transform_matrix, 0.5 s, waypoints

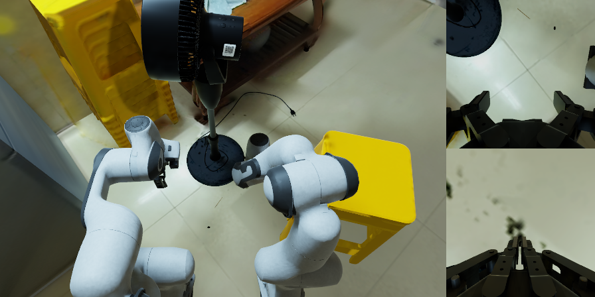R 431 -130 50, -1 0 -100, -98 19 1, 4. L 325 223 309, -1 -3 -100, -100 -4 1, 85. Camera -106 -16 1243, 50 2 -86, 0 -100 -2
right matrix: -0.190 -0.982 -0.007 0.431 -0.982 0.190 0.003 -0.130 -0.002 0.008 -1.000 0.050; gripper: 0.004
left matrix: 0.039 -0.999 -0.010 0.325 -0.999 -0.039 -0.027 0.223 0.027 0.011 -1.000 0.309; gripper: 0.085

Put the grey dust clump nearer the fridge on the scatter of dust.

right matrix: -0.176 -0.984 0.001 0.435 -0.984 0.176 0.003 -0.135 -0.003 -0.001 -1.000 0.023; gripper: 0.000
